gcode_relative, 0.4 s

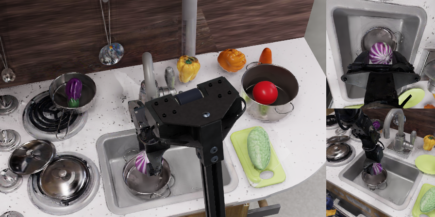R 278 53 88, 15 1 -99, 98 11 15, 46. Camera -276 138 937, 61 -12 -78, -20 -98 0

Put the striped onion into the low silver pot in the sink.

G91 G1 X0.4 Y4.1 Z-19.4 A-0.1 B0.1 C-0.1 S43.8
